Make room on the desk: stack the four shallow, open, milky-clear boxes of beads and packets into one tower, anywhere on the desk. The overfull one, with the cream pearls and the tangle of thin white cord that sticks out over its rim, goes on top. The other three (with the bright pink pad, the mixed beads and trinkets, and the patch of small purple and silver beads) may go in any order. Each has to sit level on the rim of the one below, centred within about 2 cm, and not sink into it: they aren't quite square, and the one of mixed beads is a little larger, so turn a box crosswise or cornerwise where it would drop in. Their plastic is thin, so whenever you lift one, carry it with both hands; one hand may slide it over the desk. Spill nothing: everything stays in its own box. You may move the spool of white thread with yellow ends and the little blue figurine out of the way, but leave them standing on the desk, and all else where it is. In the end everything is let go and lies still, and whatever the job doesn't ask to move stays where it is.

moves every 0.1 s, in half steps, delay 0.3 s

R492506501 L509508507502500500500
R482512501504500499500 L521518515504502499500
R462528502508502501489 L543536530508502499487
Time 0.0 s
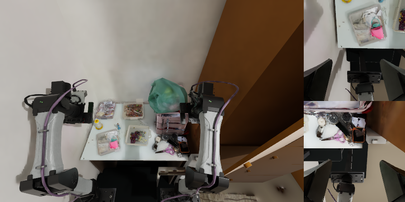C546 R554643345500588547600501499087 L413642344496587550600503503087

R442534503516504499489 L559542541516502499487
R418542507528508500480 L574548555524500498480
R401548516536512498486 L579548566530496499488
R392556523542516499479 L583548578534494499481
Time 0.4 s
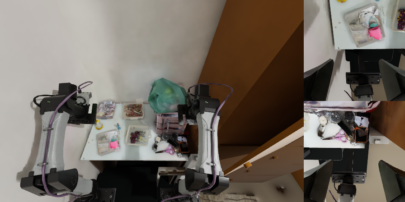C546 R549650345498589545600502502077 L419650347499588547600502498075

R392556533545520501486 L585548586536494496488
R395556541549524502478 L583546590538492496481
R394552545550526506486 L583544592540492494488
R394554549550528508480 L586550594538494494481
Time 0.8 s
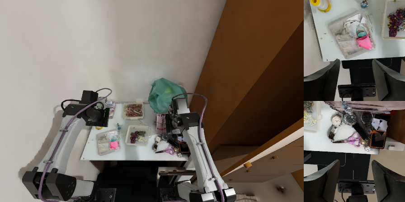C546 R529663342497584554600499506051 L434664355501585552600503493052

R397552551550528510488 L586560596536494494488
R408560559546526509487 L577568591532494495485
R421568561538524508494 L570570584529492493492
R445558563530522509500 L549560567525492494494
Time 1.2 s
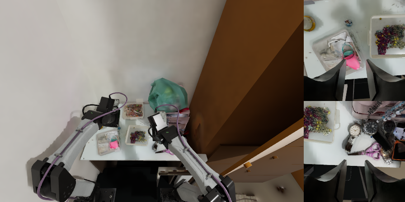C546 R513675344499576565600497505029 L446674363503579561600503491032

R461546559526518510500 L533556554523492494500
R476526550522514511500 L518540540519492495500
R482516539517510507500 L511530533515492496500
R488504526513508506500 L510512527514494496500
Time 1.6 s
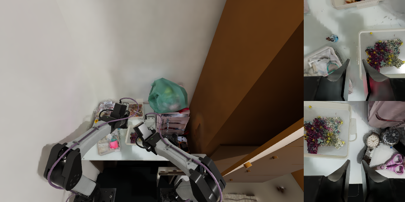C546 R500691350504568573600497498020 L457690372504574567600503491020

R495500517511508504500 L507502521510496496500
R502498510508506501500 L506498513508496497500
R505500507506506499500 L506498509506496497500
R507502505504506499500 L503500508
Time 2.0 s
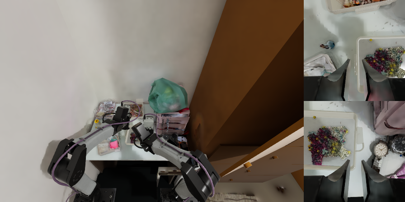C546 R497693354503565576600501496020 L457694375504571571600502492020

R507502503504506499500 L503502506
R505504503502506500500 L503504504
R504502501 L502504502
hold
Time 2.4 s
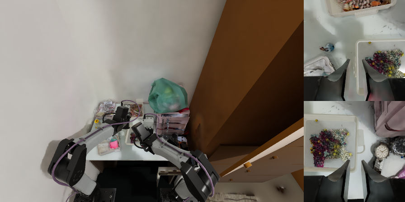C546 R497693355503563577600501495020 L458693376504569572600501493020

hold
hold
hold
hold
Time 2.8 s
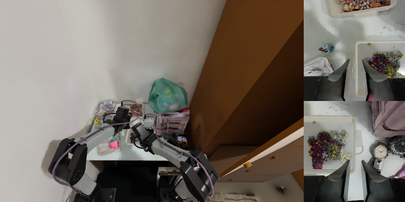C546 R498693355505563578600501493020 L458694376504569572600501494020

R498508498 L501510506
R495518497 L502520514498502500500
R495538495 L503538518
R495554497 L503548516
R496558499 L502550512
R494554503 L500550510
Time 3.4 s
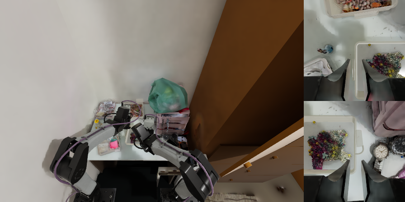C546 R498695355505563578600501493020 L459697377503570571600502494020

R491544507 L500542510
R491538509507500503500 L502536512506502497500
R491526509507500503500 L502522512506502497500
R493516507505500503500 L502514512506502497500
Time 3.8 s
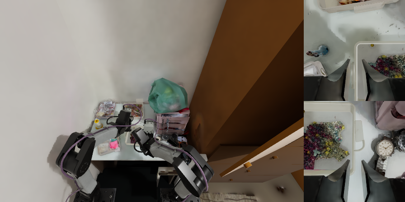C546 R498706353506565576600499493020 L458707377502571570600502494020

R493504507 L502502512506502497500
R495500505 L500498510
L499498506
L499500504
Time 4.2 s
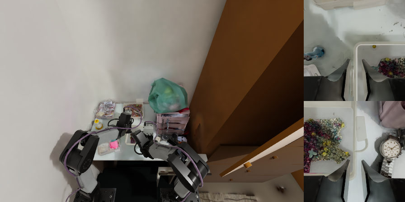C546 R497709354506563577600500493020 L459711378503570571600502494020

hold
R502504500
hold
hold
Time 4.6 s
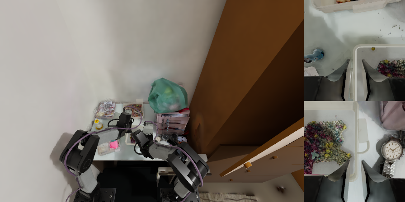C546 R497709354505563578600501493020 L459710378503569573600501494020

hold
R498500500500500500480 L500500500498502500480
R498500500500500500480 L502500500500502500480
R498500500500500500492 L502500500500502500492
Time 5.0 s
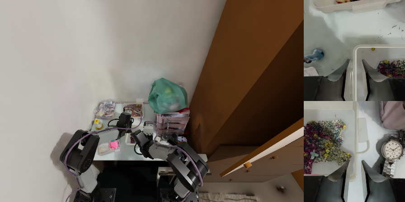C546 R497710354505563578600501493020 L459710379503569572600501494020

R496500501
R496500501
R496500501
hold
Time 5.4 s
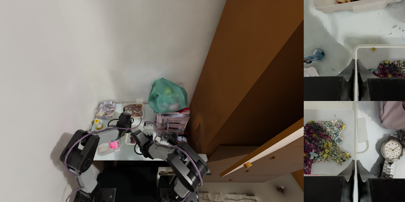C546 R497710354506563578600501492003 L459710379504569573600501494003

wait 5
R498488500 L502488500
R500474500 L500476500
R496448499 L495448497498498500498
R491422495500496500498 L491422491
R484390490502492500498 L479390481500492500498
R476368490504488501498 L468366475502488502498
R471380484504486501498 L458378466502486502498
R469400481504484501498 L453400461502482502498
R468434479502482502498 L453434457500482500498
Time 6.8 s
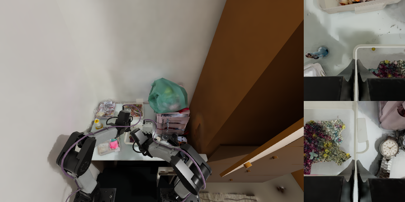C546 R495700353505564577600500493003 L457701377503570571600501495003

R470452478502482502498 L455454457500482500498
R475466482502484500498 L459470460500482500498
R479472481500484500498 L465478461500484498498
R486472488500488500498 L475478472502486498498
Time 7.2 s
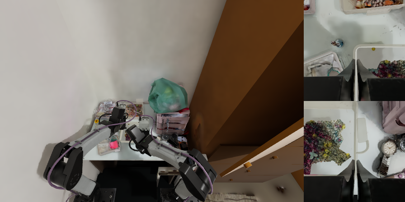C546 R490691351500563578600501499003 L450691373498569572600502501003

R491472493502490500498 L483476480502490498498
R495472497502492500498 L488474486504490499498
R498472498502492500498 L490474487504492499498
R498472498502492500498 L490474487504492499498
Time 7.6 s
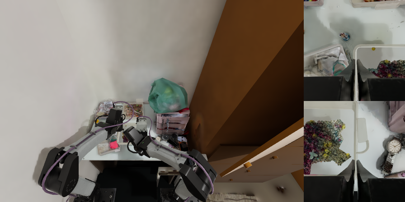C546 R488691349497563577600501503003 L447692370495570571600502504003

R498472498502492500498 L492474487504492497498
R498474498502494500498 L494478491504494497498
R500482500 L497486494
R500492500 L498494500
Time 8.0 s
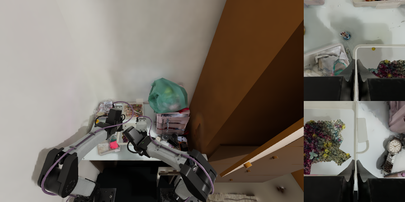C546 R488690349496563577600501504003 L446690369494570571600502506003

hold
hold
hold
hold
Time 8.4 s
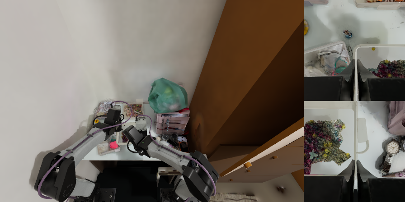C546 R487688349495563578600500506003 L446689368494570572600501508003

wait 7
R488498504500492502498 L485500496500492502498
R479498505500486502498 L472498488500486502498
R456498513500470502498 L443500475500472500498
R434496521502458502498 L417500461500458500498
R407498529502442502498 L390500445500442502498
R390504534502432500498 L372504435498432502498
R376510538502426500498 L365510428499426504498
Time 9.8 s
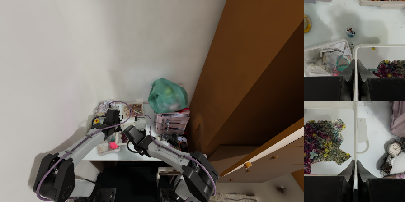C546 R484687349488563577599501514003 L441688365489570571599500515003

R370510537502424500498 L368510424499424504498
R376510534502428502498 L383510425497428505498
R381510529502432502498 L394508430497432505498
R396516523503442504498 L415514439496442503498
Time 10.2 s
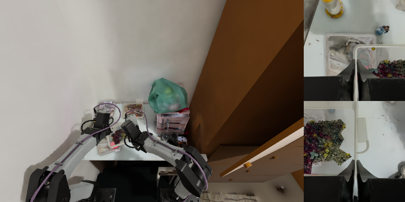C546 R469686355465564569589501545003 L423688356467569564589500546003

R407524517500450502498 L428520445496450503498
R431538509500460502498 L448534456496462503498
R444548507501470504498 L460544464498470502498
R462554504501480504498 L474546474498480502498
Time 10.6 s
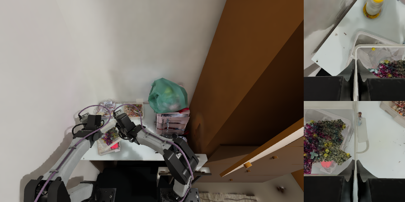C546 R456686359449564558576501566003 L411687349452569554575500567003

R470550505503486506498 L479542485501486504498
R476536504503490508498 L485526492501490506498
R480530503503492508498 L487518494499492506498
R482524501501494506498 L487512494499494506498
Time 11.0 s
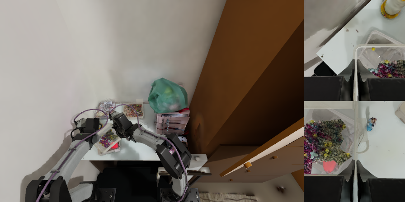C546 R450692360443565550567501575003 L407694345447571547566500575003

R482524501501494506498 L487512494497494507498
R484524501501494506498 L489514492497494505498
R484524501501494506498 L489514492497494505498
R488522500501494504498 L491512491497494505498
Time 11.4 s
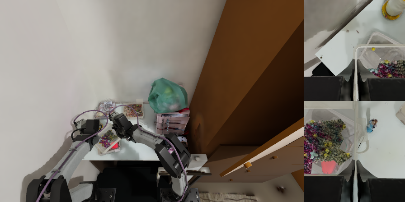C546 R450693360443564551566500575003 L407694345446570547565499576003

R490516500 L493508495
R496510501 L498506498
R500506502 L500504500
R502504502
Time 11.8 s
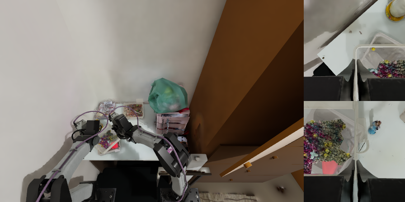C546 R448695360440563549564502576003 L405695344443569545563501577003

hold
hold
hold
hold
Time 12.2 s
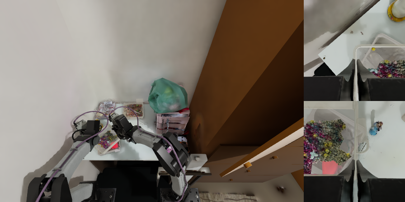C546 R447696361439563549564502577003 L405696344443569545563502578003

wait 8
R502512502 L500510502
R500520502 L500520502
R500530502 L500528502
R500534502 L499534504
R501528504 L499528504
R499522504 L499522504
R499514504 L499514504
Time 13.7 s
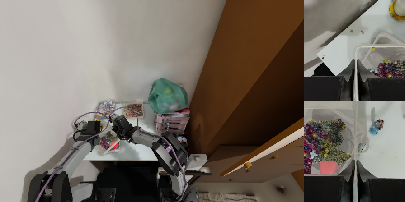C546 R448699361440563548564502577003 L405699344443570544563503578003

R499510504 L499510504
R500510502 L498508502
R502510500 L498508500
R502510500 L500508500
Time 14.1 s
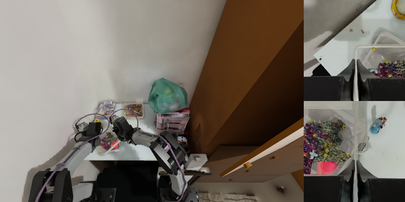C546 R447701361440563549564501577003 L405702344443569544563502578003

R502510500 L500508500
R502510498 L500508498
R502510498 L500506498
R502510498 L500506498
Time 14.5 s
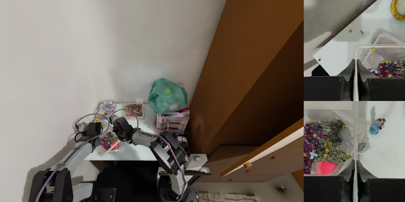C546 R447701361439562550564501577003 L405702345443569545563501578003

R502510498 L500506498
R502510498 L500506498
R502510498 L500504498
R504510497 L500504498
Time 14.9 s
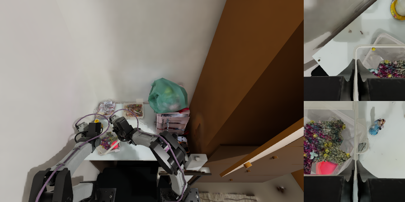C546 R447701362439562550564500577003 L405702345443569545563501578003

R503510495 L500504498
R504508499496502501525 L499504494498502500525
R506510501496502499525 L496504490498502500525
R509506503496502499519 L494502491498502500520
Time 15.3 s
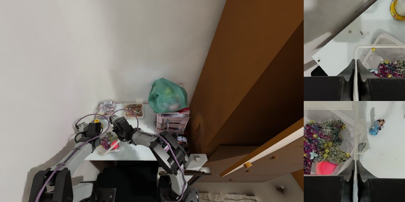C546 R447701362439562550564500577003 L405702345443568545563501578003

R507492503 L493492497
R507484503 L494480501
R507480503 L496474503
R505460503 L497454505
